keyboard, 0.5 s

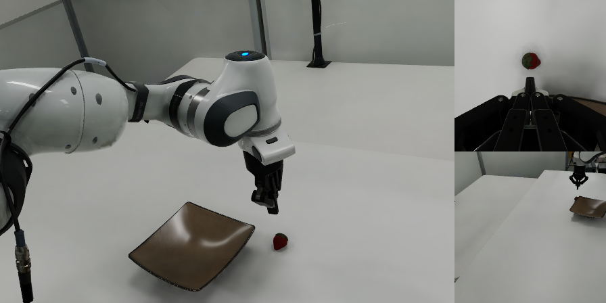R -11 630 755, 2 100 1, -41 2 -91, 0. Camera 739, -9 53 84, 99 17 0

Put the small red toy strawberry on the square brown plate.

> a1 x1
